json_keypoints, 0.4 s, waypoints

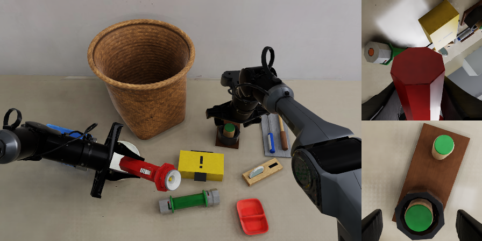R 503 -156 70, 24 11 -96, 15 -99 -7, 71. L 334 81 116, 7 -83 -55, 83 -26 49, 34. Camera -15 -27 723, 63 1 -78, 2 -100 0
{"right": {"points": [473.3, -168.5, 186.0, 495.9, -110.8, 73.6, 509.3, -200.5, 67.0]}, "left": {"points": [326.2, 181.3, 181.9, 356.8, 74.5, 129.1, 312.0, 88.4, 102.5]}}

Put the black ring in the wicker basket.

{"right": {"points": [475.8, -159.4, 186.1, 489.5, -107.4, 69.5, 514.7, -195.4, 69.1]}, "left": {"points": [326.3, 181.2, 181.8, 342.6, 78.8, 120.7, 326.0, 84.0, 110.8]}}
